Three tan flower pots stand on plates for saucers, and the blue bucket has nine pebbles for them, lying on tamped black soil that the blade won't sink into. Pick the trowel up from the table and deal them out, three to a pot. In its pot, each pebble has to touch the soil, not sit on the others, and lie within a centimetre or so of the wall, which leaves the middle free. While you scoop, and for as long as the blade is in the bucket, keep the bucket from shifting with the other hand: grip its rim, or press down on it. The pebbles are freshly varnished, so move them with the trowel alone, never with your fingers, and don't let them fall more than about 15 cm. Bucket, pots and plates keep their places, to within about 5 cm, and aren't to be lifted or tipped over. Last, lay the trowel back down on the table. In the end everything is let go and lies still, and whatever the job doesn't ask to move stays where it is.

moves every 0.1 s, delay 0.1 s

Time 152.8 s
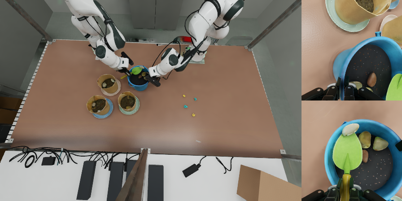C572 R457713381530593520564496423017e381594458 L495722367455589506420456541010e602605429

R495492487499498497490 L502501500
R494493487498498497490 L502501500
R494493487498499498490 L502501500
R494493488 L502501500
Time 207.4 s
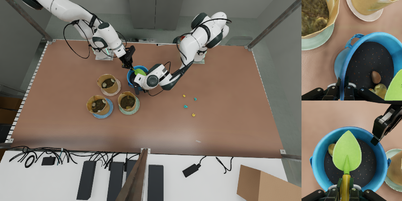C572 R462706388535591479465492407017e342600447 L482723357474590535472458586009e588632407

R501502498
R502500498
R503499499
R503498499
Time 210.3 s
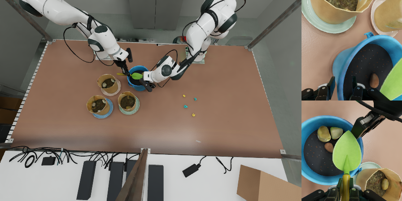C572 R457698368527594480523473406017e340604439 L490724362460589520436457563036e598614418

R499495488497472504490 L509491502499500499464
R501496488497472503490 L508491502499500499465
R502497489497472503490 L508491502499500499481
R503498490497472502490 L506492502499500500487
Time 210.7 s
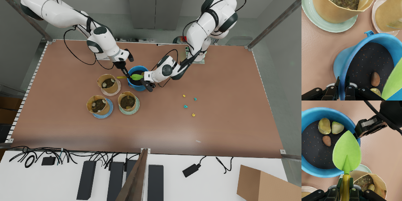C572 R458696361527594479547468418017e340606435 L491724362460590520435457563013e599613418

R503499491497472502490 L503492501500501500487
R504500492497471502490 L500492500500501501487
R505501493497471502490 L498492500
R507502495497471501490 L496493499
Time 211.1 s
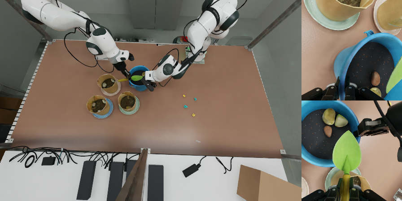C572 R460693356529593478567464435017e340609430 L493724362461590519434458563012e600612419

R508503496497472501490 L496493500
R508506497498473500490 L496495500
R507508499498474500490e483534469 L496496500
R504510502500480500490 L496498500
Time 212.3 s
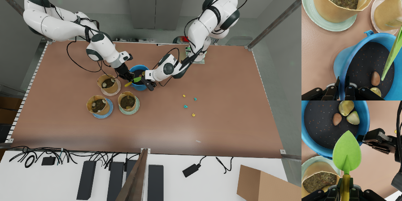C572 R466692350537591480590460482017e337619420 L492722362460590520435457563012e600611420

R501512507504492499490 L498502499
R500512508504494499490 L498502499
R499512508504495499490 L498502499
R499512508504495500490 L498502499
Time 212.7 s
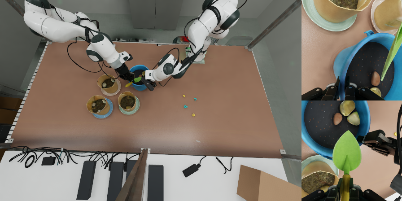C572 R467693349538591481590459485017e337620418 L492722362460590520435457563012e600611420

R500511508504495499490 L499502499
R501508507504497498490
R501505504503498498490
R501502503
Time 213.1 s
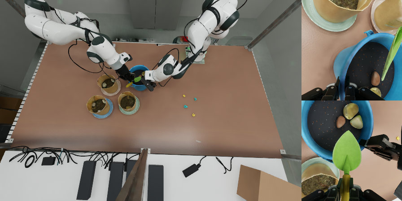C572 R467695351538591484591460488017e336623417 L492722362460589520435457563012e600612419

hold
hold
hold
R499498500
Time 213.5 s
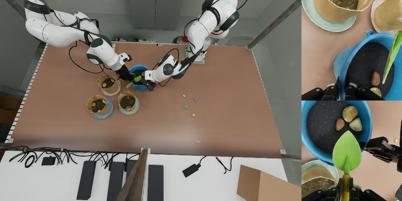C572 R467696352540591487590458488017e334626415 L492722362460589520435457563012e600612419

R498498499
R498498499
R497499498
R497499498
R497500498
R497500498
R497499498
R497499498
R497500498
R498500499
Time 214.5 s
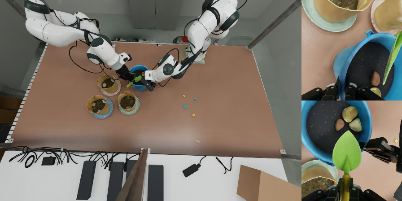C572 R467696352540591486590459488017e334625415 L492722362460589520436457563012e600612419

hold
hold
hold
hold
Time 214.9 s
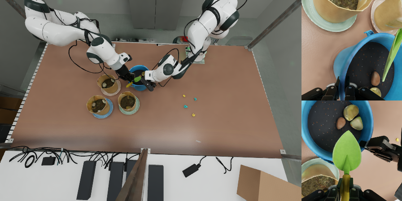C572 R467695351539591485591460488017e335624416 L492722362460589520436457563012e600612419

hold
hold
L500502501
L500503501
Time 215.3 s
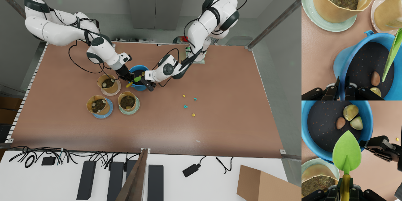C572 R467695351538591485591460488017e335624416 L492722362460589520436457563012e600612419

L500505501
L500506501
L500507501
L500508501
L500508500
L500509500
L499509499
L499509499
L499509499
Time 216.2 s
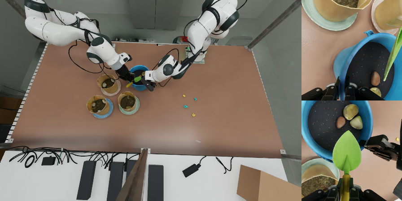C572 R467695351538591485591460488017e335624416 L492723363460589521436457563012e600612419

L499509498
L499508498
L499508498
L499507498
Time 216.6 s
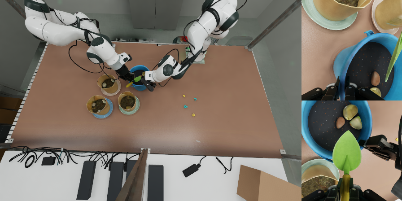C572 R467695351539591485591460488017e335624416 L492724363460589521436457563012e600612419

L499507498
L499507498
L499507498
L499506498
L499506499
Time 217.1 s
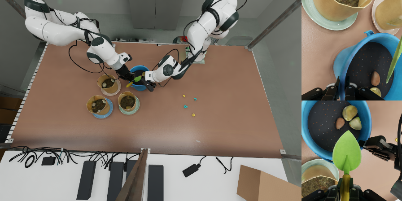C572 R467696351539591485591459488017e335624416 L492724363460589521436457563012e599613419

L499506499
L499506499
L499506499
R499501500500501499490 L499506500499499499490
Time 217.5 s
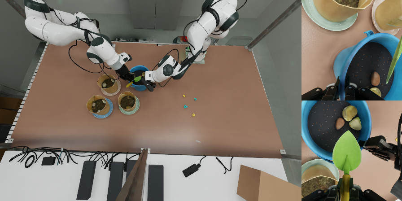C572 R467696351539591485591459488017e335624416 L492724362460589520436457563012e599613419

R499503501 L498506501498499498490
R496507502500504498490 L497506502498500497490
R495510504500506498490 L497506504498500496490
R493513504500507497490 L497506505498500495490
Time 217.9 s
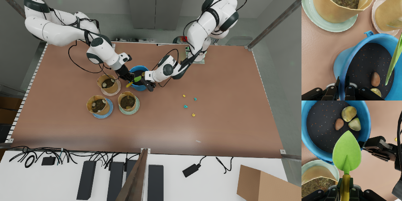C572 R466696352540590486590458486017e334624416 L491724362459589519436457564012e599613419

R492514504499507498490 L498506505498500495490
R492513502498507499490 L499506505498500494490
R494509500497505500490 L501506505499499494490
R495507499497505500490 L501506506499499494490
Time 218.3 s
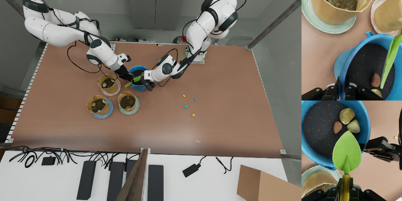C572 R465700354543589485587455479017e331624418 L490724362459590517436458565012e599613419

R496506498496505500490 L502506506499499494490
R495507498496505500490 L502506506499499494490
R495506497496504501490 L502506506499499494490
R495506497496504501490 L503506506499499494490
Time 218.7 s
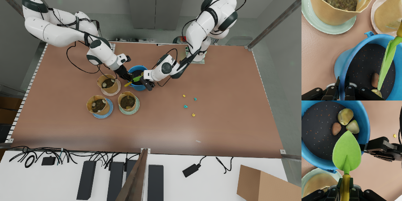C572 R464702356544588484585453476017e330624419 L489724362459590517436459565012e598613419

R495504496496504502490 L504506506500499494490
R496503495496503502490 L504506506500500494490
R496502495495502503490 L504506506500500495490
R497501494495502503490 L504506506501499495490
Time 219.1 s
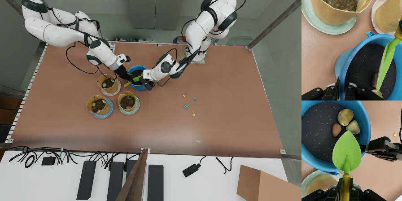C572 R463704356545588484584452473017e329625419 L489724362460590516435460565012e598613420

R497500494495502503490 L504506506501499495490
R497500493495502503490 L504506506501499495490
R497500493495502503490 L504506506501499495490
R498500494496501503490 L504506506501499495490
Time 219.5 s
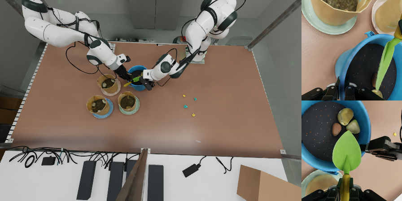C572 R463704356544588482584452473017e329624419 L489724362461591515435461565012e598613420

R498500496497501502490 L504506506501499495490
R499500497 L504506506501500495490
L504506506501500495490
L504506506501500496490
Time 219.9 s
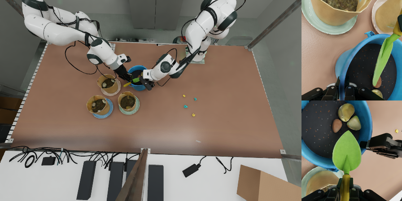C572 R463704355542588479585453474017e331622420 L489724362461591515435461565012e598613420

L504506506501499496490
L504506506501499496490
L504506506501499496490
L504506506501499496490
L504506506501499496490
R502504501501498500490 L504506506501499496490
R503509500501496502490 L504506506501499496490
R504516500500493503490 L504506506501499496490
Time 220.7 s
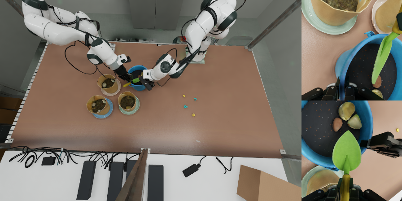C572 R462704354542588479585454474017e331622420 L489724362461591515435461565012e598613420

R507522500500491504490 L504506506501499496490
R508522499499492504490 L504506506501499496490
R508518499499494502490 L504506506501499496490
R508510497496498502490 L504506506501499496490
